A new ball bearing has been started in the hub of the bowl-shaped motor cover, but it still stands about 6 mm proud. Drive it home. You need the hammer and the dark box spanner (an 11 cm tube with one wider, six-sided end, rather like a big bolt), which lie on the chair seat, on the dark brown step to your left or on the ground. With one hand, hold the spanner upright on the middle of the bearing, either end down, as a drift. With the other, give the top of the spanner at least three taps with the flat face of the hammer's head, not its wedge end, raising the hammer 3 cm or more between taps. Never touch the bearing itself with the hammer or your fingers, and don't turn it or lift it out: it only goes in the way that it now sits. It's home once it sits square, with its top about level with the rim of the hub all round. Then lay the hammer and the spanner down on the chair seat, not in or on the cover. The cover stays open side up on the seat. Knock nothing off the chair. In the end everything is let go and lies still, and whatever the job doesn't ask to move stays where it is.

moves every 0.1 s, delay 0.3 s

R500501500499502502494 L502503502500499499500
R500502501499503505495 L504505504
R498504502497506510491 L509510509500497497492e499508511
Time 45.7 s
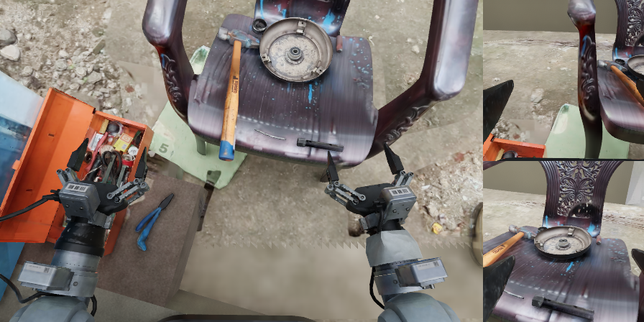C579 R554632285484528595599499516102e581609124 L447625283514520597599500485101e422610125

R498507503496509513494 L512514512501495496492e500511515
R497507503496511515491e486509505 L518518513501495496489
R497507504496511515494e492508508 L518520514500495496494
R495507503495509515490 L518518515499495495492e506515521
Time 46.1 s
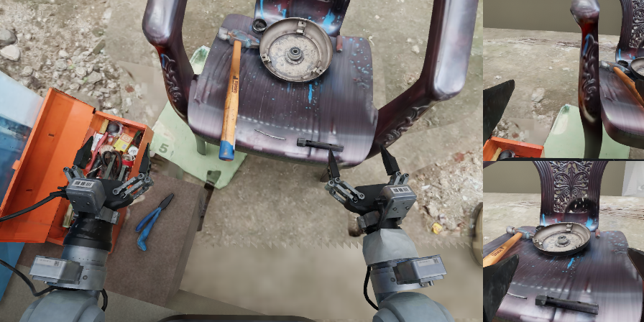C579 R555634285487529595599506511097e577610123 L448627285512520597599498489100e422611126

R496506503494510516493 L518516516499495496494e499514524
R498505502494510516490e489509509 L521514516500496497491
R498504503495510516493e498508511 L522514516500496497494
R499504502494509515490 L521513517499497497491e503513527
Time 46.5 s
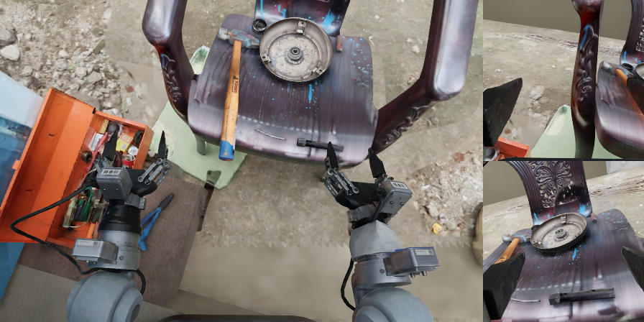C579 R554638286496536593595530493086e570614126 L455635291504519598600491498088e427618134

R498504502494509516493 L520512517498497497494e496512530
R501502502494509515490e490510514 L521509518498498498491
R503503502493509515493e498510516 L524510517497498498494
R501502502493508515489 L522509517497498499491e504511531
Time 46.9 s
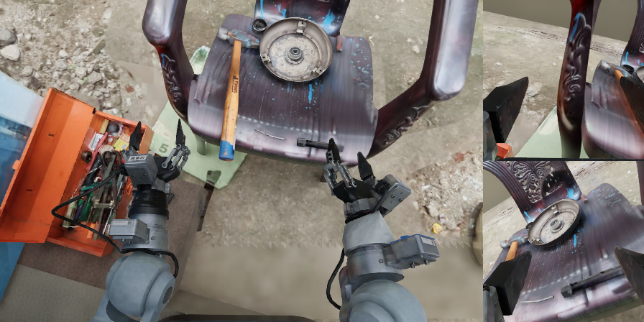C579 R553642286500545589583549476075e563618129 L462640298499520598599487504078e430623143

R502502502492509515492 L522508517497498499494e497509535
R504502501492509515489e493511522 L523506518497499501491
R504501502492509515492e504511524 L524506518496500501493
R506502502491508513489 L523506519495500501490e504506535
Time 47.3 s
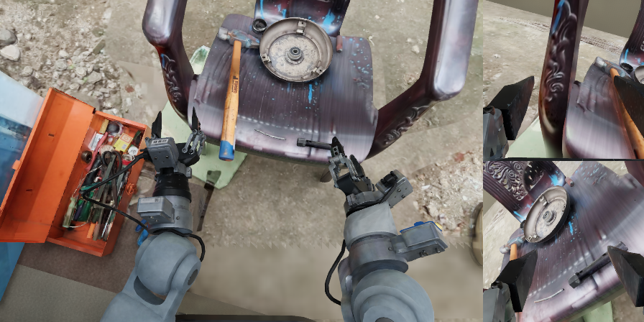C579 R552645285499555583567562459064e558622135 L470644304495524597598485509069e433628154

R504501503491508514492 L521505519495500501493e499505539
R505501503490508514488e500511532 L523503520496501503491
R505503503490508514492e512510533 L522504519495501503494
R507503503489508512492 L522505519494502504500e504501538
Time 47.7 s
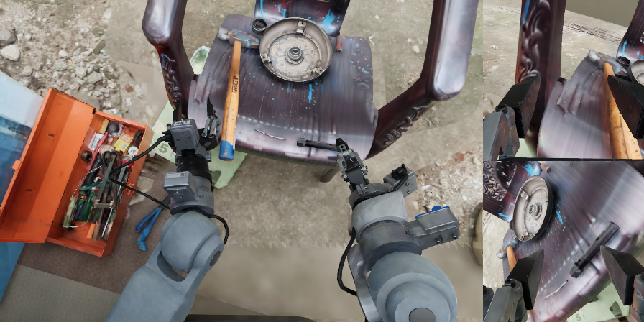C579 R553647285496567574547567443052e554626144 L478647312494530595598486511058e435631166

R505504503489508513500 L520504519493502504500e498498543
R503503505489508513500e515506538 L519503521493503506500
R504505504487508512500e577497532 L520503521493503506500
R505505505486507510500 L519506521492504507500e506493542
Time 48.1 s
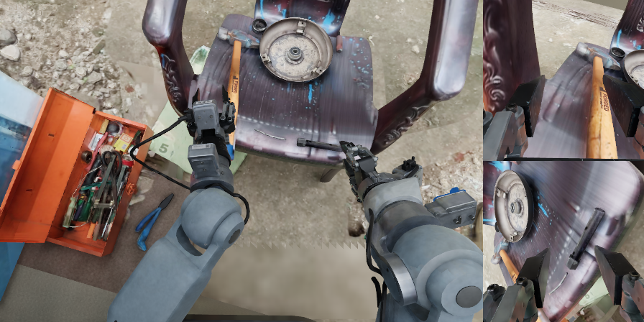C579 R553649284489577563526563427042e556630158 L487649319494538592599491511051e438631180

R505507504486506508500 L518508521491504508500e502490546
R503509504485506508500e586461539 L515506523492505510500
R500510505484507508500e565462540 L516507522491505509500
R505506506491504503500 L509505513495503505500
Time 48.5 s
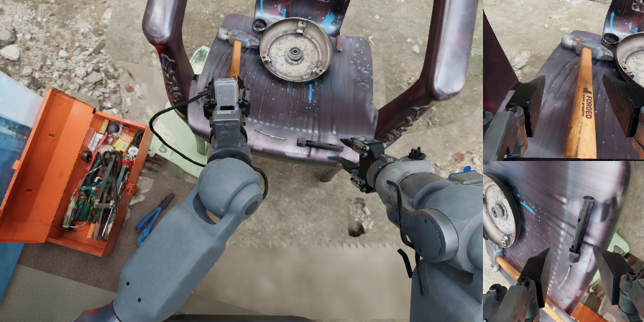C579 R553651286480585549505551414040e581627172 L495651327494549587600500506051e441630195

R501506506492504502500 L506505512495503506500e494487531
R497507505489505504500e520480528 L506510511493504508500e492484536
R500506506490504504500e521478527 L504503515496504508500
R503506507492504502500 L504504511496503506500
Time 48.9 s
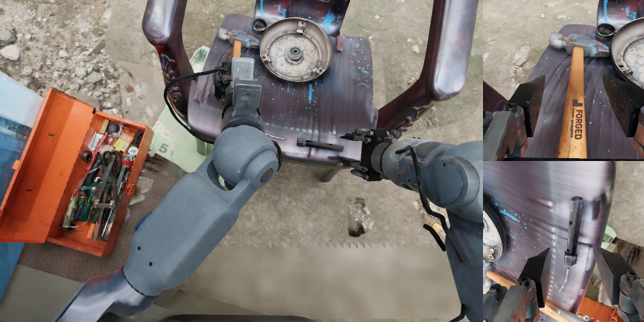C579 R553653287475590536494535407040e604615185 L500654334494557582599510500051e444626209

R500506506492504502500 L504507508495503505500e494484527
R498504505493503502500e509486519 L502503509497502505500
R500504504494503501500e509486516 L499502509498502505500
R501504504495503501500 L502505505497502503500e495486520
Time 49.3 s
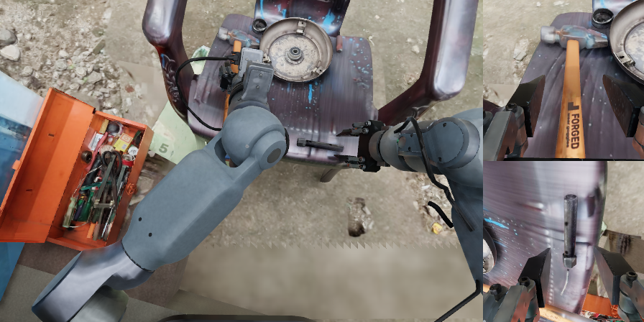C579 R552656289472593525487522403040e609609194 L503657338493563577598518494051e442621220

R499504504495502501500 L501503507498502504500
R498503504495503501500 L500502508498502504500
R498502503496502501500 L501503504498501503500e496486518
L499499503
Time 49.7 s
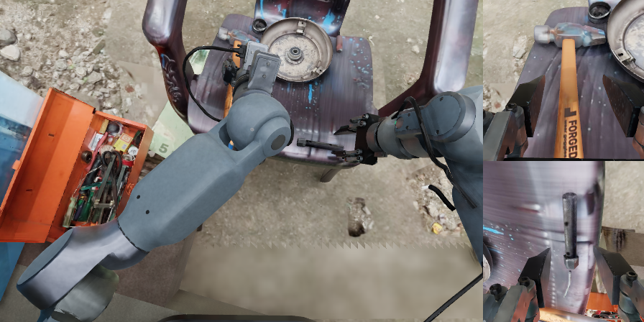C579 R551657290471594518482513402040e611605200 L503658341492566574597523490051e440615228

L498498503
hold
hold
hold
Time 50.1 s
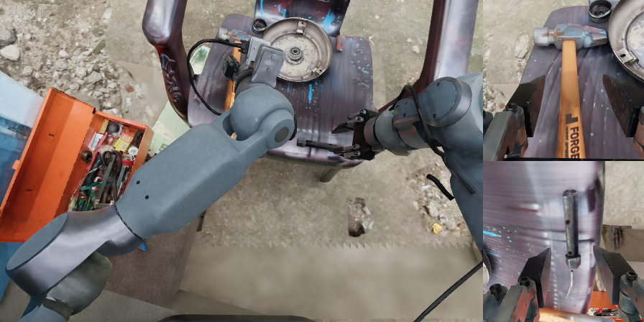C579 R551658291470594515480509402040e611603203 L504659342491567573596526489051e439611233

hold
R499505500500500500495 L498506500500500500495
R497510501501500500495 L496512499499500500495
R494519501501499501492 L492522498499500501492e491494506
R492526500500499501494 L490529498499500501494e489492508
R493525500 L489528499
R493522500 L492524499
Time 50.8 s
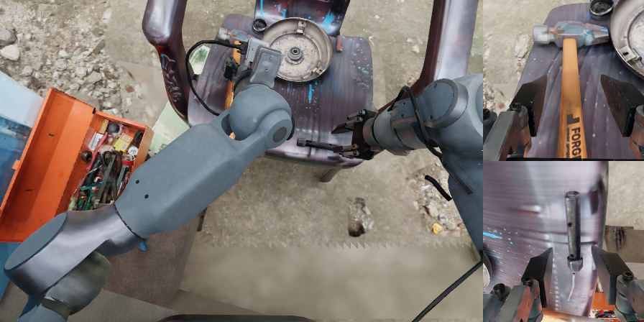C579 R550660292470594516480510403036e611604203 L503662342491568573596525489047e438611233

R495515501 L495516499
R496511500 L496512498e495489510
R498505500500499500468 L498506500500500501460e495489511
R499503499500499500468 L497499503501501503460
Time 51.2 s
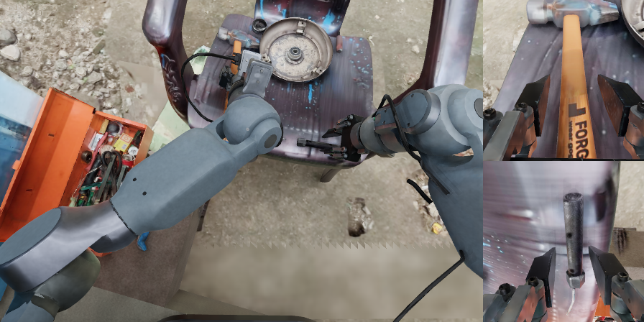C579 R548668292469594515480510402032e608607202 L500671342490568573596526488043e436609235

R499502499500500500478 L500499501500500501469
R499501499500500500486 L500499500500500500476
R499501499500500500486 L500499500500500500476
R499502500500500500486 L501499500500500500475
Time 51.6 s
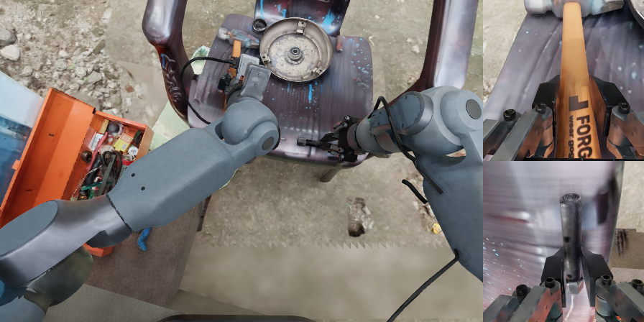C579 R547670292469594515481509402015e607608202 L499674342490568572596527488025e434607237

R499495500 L497493501
R500489500 L494487501
R500479501 L490478504
R501472504 L490470506e480481513
R500480505 L496475506e486482513
R500491504 L501483507503501500490
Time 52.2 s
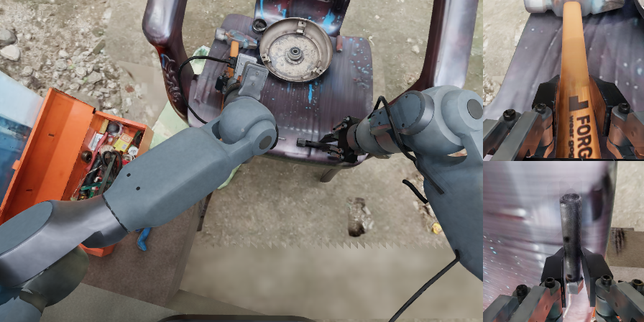C579 R547668291469594514481508402015e607607203 L497673341489569571595528488025e432606237

R501497502 L504494502
R501497502e504496501 L503496502
R501497502 L503496502
R501498502 L502496502
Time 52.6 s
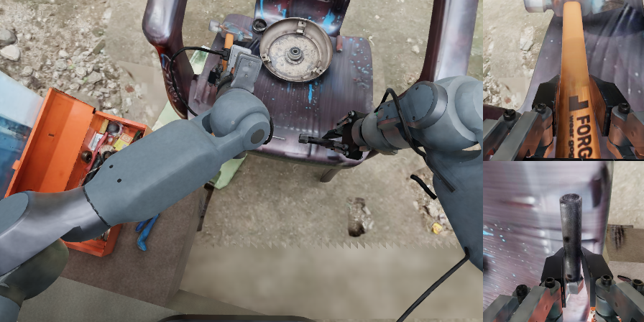C579 R547663292469594515481509402015e609606204 L494667342489569572595527488025e428602240

L502496502
L501496502
L500497502
L500498501
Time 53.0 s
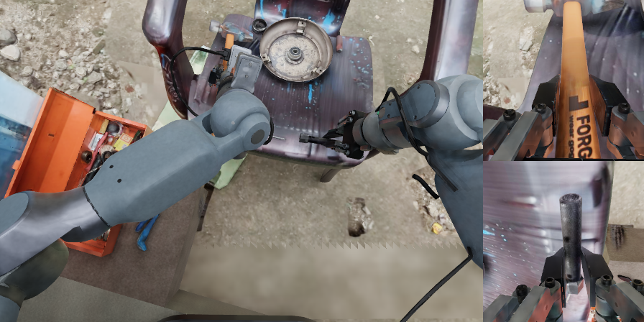C579 R547662292469594515481509402015e609605204 L495667342489569572596527488025e428602240

hold
hold
hold
hold
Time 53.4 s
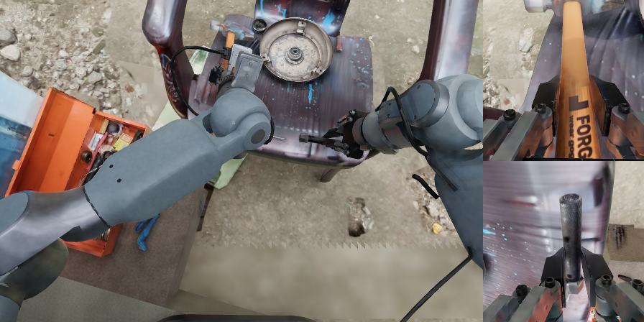C579 R547662293469594515481509402015e609605205 L495666342490569572596527488025e427602240

R499499504502498499490 L501499500500500498490
R498499509504496498490 L503498500500500496490
R495499519508493495490 L507496499499501491490
R492499526511490493490 L510495497498501487490e481489503
R490498529512488492490 L510492497498501485490e479488502
R492498530512488492490 L511488499499502485490
R493499530512488491490e500491516 L514488498498501484490
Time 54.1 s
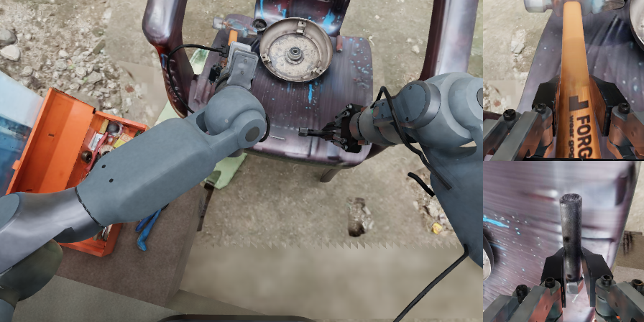C579 R546662298473594521489519402015e608604207 L496664342496570572598518488025e425601240

R494499529512488491490e502489515 L514489497498501484490
R497499528512488490490 L514489496498501483490
R499499528512488490490 L514488496498501483490
R497500526511488490490 L514487496498501484490
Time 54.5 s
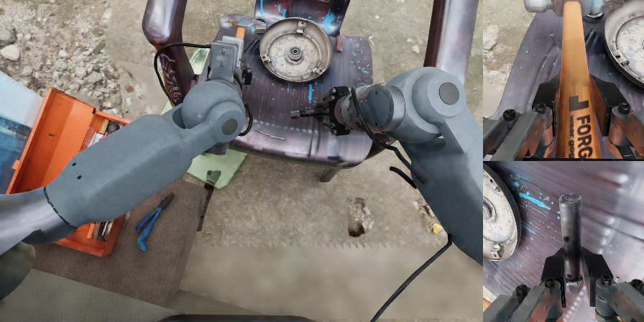C579 R543661310479592534508536407015e607603212 L500660342513570570599496486025e417599239

R497500525511488490490 L516486496498501484490
R497500525511488490490 L516486497498500483490
R499500524511488489490 L516486497497500483490
R499501523510488489490 L516485496497501484490
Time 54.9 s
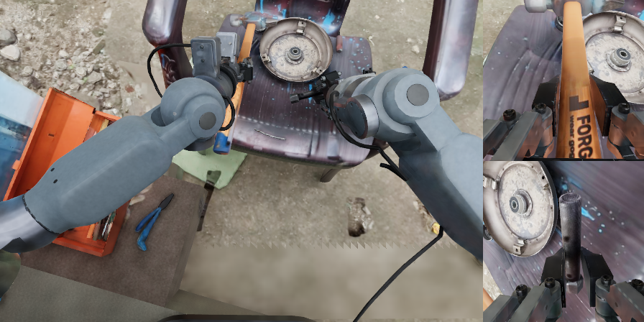C579 R543660322485587547530549418015e606601216 L505655341529567569595474485025e413599236

R499501523510488490490 L516484497498501484490
R499501522510488490490 L516483497498501483490
R501501521510488489490 L516484496498500483490
R501502520510487488490 L515484497498500483490
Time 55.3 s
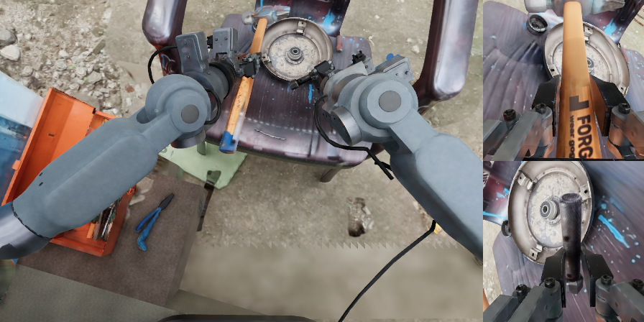C579 R542660332488580558551555434015e606599219 L510649340544561566587453485025e410601233

R502502520510487488490 L517484496497501483490
R503503519509488489490 L515484497497500483490
R503503518509488489490 L515484498498500483490
R503503517509488488490e499500501 L516484497498500483490
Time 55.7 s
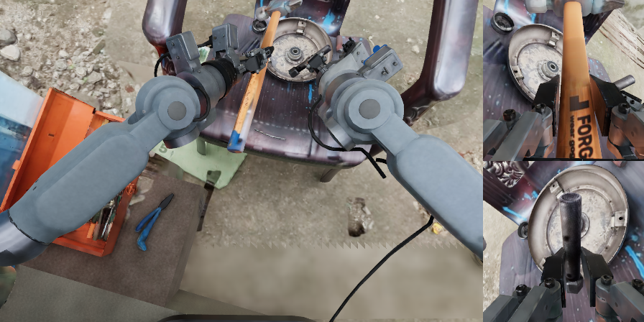C579 R542660341488572568570555454015e606598220 L515643339557550564574434486025e409603230

R503504516509488488490e499500501 L515485497497500483490e509514490
R501506516509488489490 L514485498497500483490e511514489
R500507514508487489490 L514485498497500483490
R501505515508487489490 L513486497497500483490
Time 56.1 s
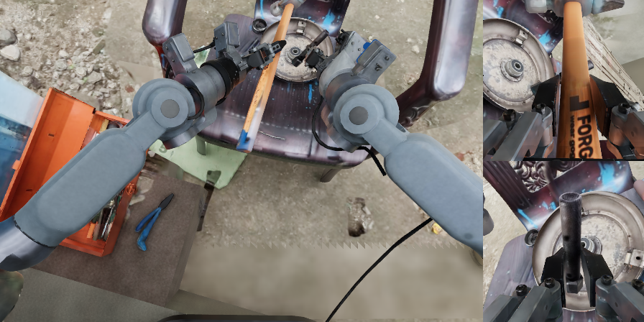C579 R543659349486563576584548476015e606596222 L521638339568538563557419487025e411607227

R502504515508487489490 L513487497497500483490
R503506514508487488490 L511488498497500483490
R502506513509487488490 L510489498497500483490
R501506512508488489490 L508491498498500483490
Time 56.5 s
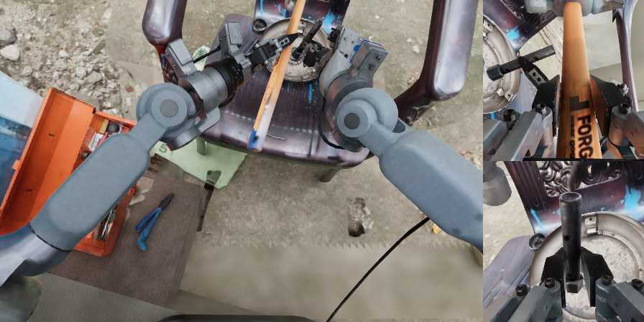C579 R541661355479555581593536499015e606595223 L525632338575524562538408490025e415611224

R499506510506489491490 L506494498498500485490
R499504508505492493490 L504497498497500489490
R500504507505493494490 L503497499498500490490
R498504506504492494490 L504494498499500489490
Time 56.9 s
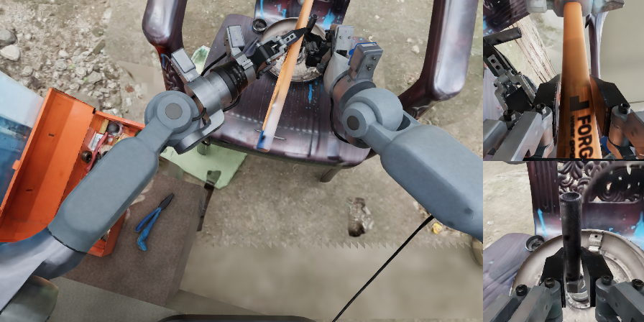C579 R541662360472549583596520521015e606593226 L529629338578508562517402492025e419615221

R499504507504492493490 L504496498498500489490
R499502507504494494490e495502503 L502498498498500491490
R499503505503495496490e495504502 L502497499498500492490
R499502503502498498490 L501497499499500494490
